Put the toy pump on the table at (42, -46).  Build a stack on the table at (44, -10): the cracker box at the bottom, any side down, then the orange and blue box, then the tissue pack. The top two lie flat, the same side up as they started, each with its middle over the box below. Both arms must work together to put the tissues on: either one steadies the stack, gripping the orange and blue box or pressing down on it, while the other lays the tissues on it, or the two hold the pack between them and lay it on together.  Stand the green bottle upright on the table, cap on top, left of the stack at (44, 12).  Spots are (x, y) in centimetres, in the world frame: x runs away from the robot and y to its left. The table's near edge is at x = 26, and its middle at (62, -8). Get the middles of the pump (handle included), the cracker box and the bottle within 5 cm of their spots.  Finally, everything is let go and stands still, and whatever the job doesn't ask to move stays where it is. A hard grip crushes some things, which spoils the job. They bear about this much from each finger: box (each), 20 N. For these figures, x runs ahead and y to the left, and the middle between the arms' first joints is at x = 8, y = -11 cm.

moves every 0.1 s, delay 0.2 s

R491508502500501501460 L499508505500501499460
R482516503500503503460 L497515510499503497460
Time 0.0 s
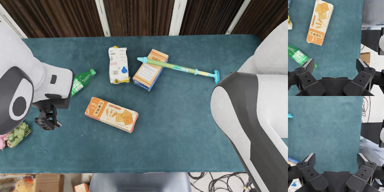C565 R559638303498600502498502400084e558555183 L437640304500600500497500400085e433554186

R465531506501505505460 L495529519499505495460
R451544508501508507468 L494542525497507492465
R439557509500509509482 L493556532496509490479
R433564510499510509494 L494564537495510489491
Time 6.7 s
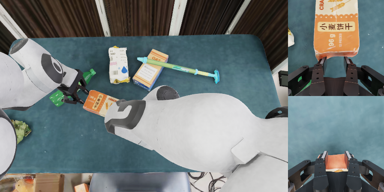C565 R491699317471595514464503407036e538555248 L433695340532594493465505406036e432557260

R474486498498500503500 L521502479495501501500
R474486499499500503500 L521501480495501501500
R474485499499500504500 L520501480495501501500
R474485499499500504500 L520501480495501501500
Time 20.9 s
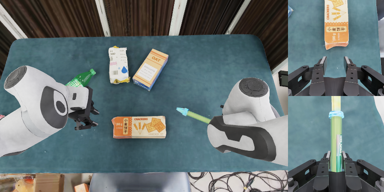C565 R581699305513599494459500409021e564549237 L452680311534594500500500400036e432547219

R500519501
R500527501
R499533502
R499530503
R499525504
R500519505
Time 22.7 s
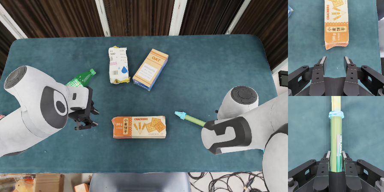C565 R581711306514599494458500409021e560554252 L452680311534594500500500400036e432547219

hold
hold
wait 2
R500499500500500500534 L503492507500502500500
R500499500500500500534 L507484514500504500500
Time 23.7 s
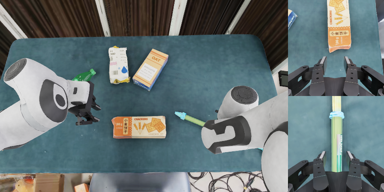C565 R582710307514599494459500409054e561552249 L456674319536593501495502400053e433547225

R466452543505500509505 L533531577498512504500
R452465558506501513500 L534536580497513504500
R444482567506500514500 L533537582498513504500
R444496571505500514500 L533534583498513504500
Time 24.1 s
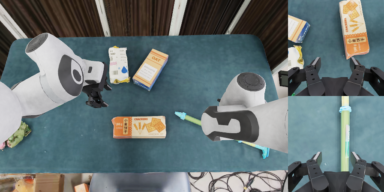C565 R572696321503600502457503410060e560551245 L467678339534594497485502401060e437552244

R446505574504500513500 L533530583499513503500
R450511576503500513500 L533527583499513503500
R451512578503500513500 L533526583500513503500
R452510580503500514500 L533525584500512504500
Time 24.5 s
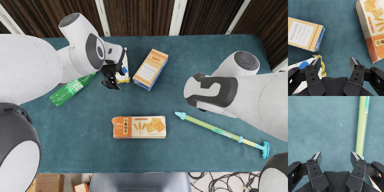C565 R556694340489599509456504410060e555554251 L476685359532594492474500403060e442561265

R453508580504501514500 L533526583501512504500
R453505580504501515500 L533526582501511504500
R457503573504500514500 L530524574501509504500
R460502566504500513500 L526522567500508504500
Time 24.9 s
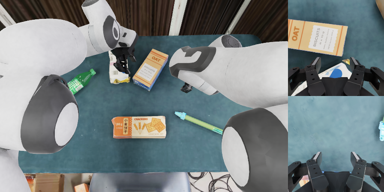C565 R541696362475596516455503411060e552562265 L486691380530595488462500408060e447578282

R470502552503500510500 L520517554501505504500
R477501539502500508500 L515513544501503504500
R486500524501499505500 L508508530501501504500
R492498513500499503500 L504504519501500504500
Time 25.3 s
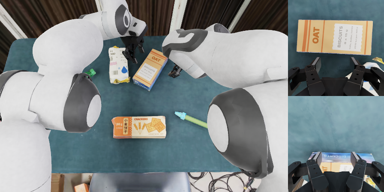C565 R530698380465591521453502412060e551569275 L493697396529595485454500411060e450597294

R496496505 L501500512501499503500
R497495502 L500498508501498504500
R498495500 L499498505501498504500
R498495500 L499498504501498504500
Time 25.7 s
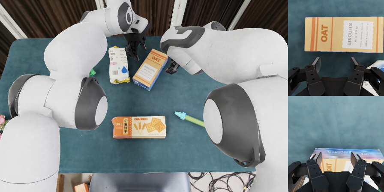C565 R529698382464591521453502412060e551572277 L494698399528595485453500412060e451604296

R498495500 L500500503501498503500
R499496500 L501501502
R500497499 L501502501
L500502501
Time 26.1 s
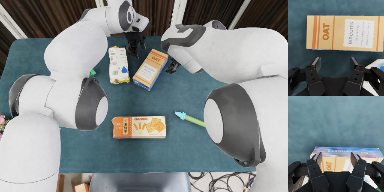C565 R528697382463591520454501411060e551572277 L493697400526596486454499411060e451604296

hold
hold
hold
hold
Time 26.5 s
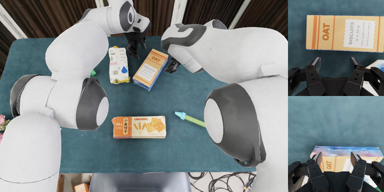C565 R528697383463591520454501411060e551572277 L494697400525596486454499411060e451605296

hold
hold
hold
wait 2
R501501498
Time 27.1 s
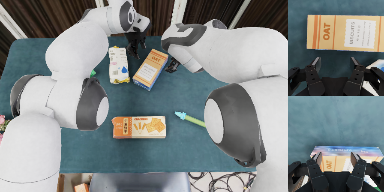C565 R528697383462590520454501411060e551571277 L494697400526596486455499411060e451605296

R501501498
hold
hold
hold
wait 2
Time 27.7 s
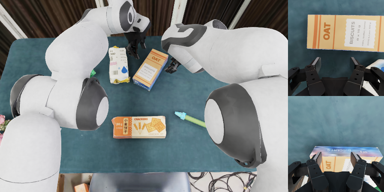C565 R528697382463591520454500411060e551571277 L493698401526596486455499411060e451605296

R498503498 L498503498500502500500
R494506497500502500500 L498506497
R490515497 L498514496500503500500
R487522499500503500500 L499521495500504500500
R487529502501504500500 L501528494500504499500
R487536506501504500500 L504532494500504499500
R487537510501504500500 L507530494500504499500
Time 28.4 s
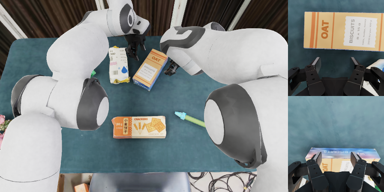C565 R526700379463591519454499411060e551572278 L493702400525596486454499411060e451606297

R487535513502503500500 L510525494500503499500
R485527518502502500500 L513516493501503499500
R482519522502502500500 L516508492501503499500
R481513524502502501500 L517502491501503499500
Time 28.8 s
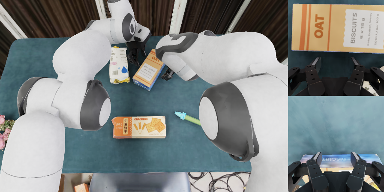C565 R523709379463591518453499412060e549576281 L495712398525596485453498412060e452610297

R480509524502503500500 L517498489
R483508521502503500500 L514497490
R485508519501504500500 L512496490
R483508518501504500500 L513496488
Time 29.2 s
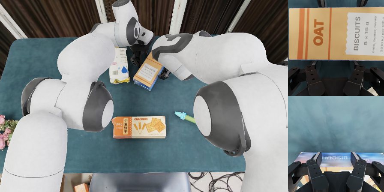C565 R521709381463591519454500411060e548578283 L498713397525596486452500412060e453610297

R483508518501504500500 L514495487
R482503518501503500500 L515490486
R482498519501503500500 L515485486
R481488519501503501500 L516474485
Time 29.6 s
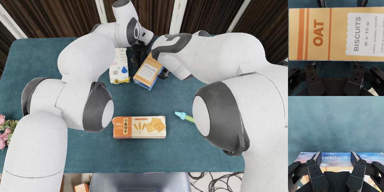C565 R521709381463591519454500411060e548578283 L498713398525596487453500412060e453610297

R480478518501503501500 L517465484
R480467517501503501500 L518456481497502499500
R479459515500503501500 L518451479496501499500
R479460513500503502500 L519455476495501499500
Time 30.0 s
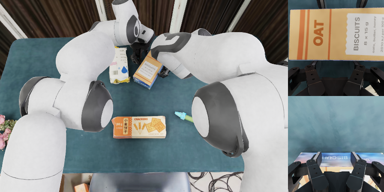C565 R521706383464591520453501411060e548577281 L498707400525596490452503412060e453607296

R478464510500503502500 L519461474494502499500
R478476509500503502500 L519474472494502499500
R478487508500503501500 L520486472494502499500
R478494509 L521493472494502499500
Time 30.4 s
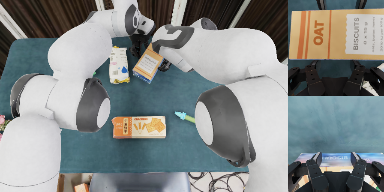C565 R521695384464591520453501412060e548573278 L497696400524597491453504412060e453602295

R478497509 L521497472494502498500
R479497511 L522496473494502498500
R479496512 L522495474494502498500
R479495513 L522494475494502498500
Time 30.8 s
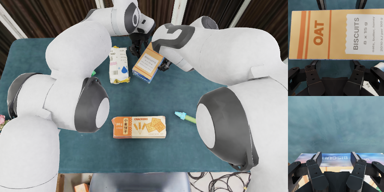C565 R520695383464591520453500412060e548572277 L497696400524597490452503412060e453600294

R479495513 L522494475494502498500
R479495513 L522494475494502498500
R479495513 L522494475494502498500
R479495513 L522494475494502498500
R479495513 L522494475494502498500
R477494502501500501500 L519493464494499498500
R475493492501498501500 L517492452494497498500
R471491476501495501500 L513490434495494498500
R469489463501492501500 L510487419495491497500
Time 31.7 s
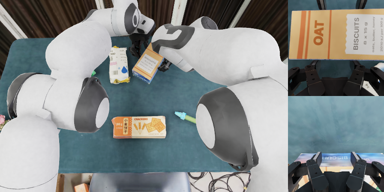C565 R520696382464591519454500411060e548571276 L497696398523597490453502412060e452597293

R466487452502490502500 L507484407495489497500
R464486445502488502500 L506482400495487496500
R462485442503488503500 L505482396496486496500
R462486441503488503500 L506482396496486495500
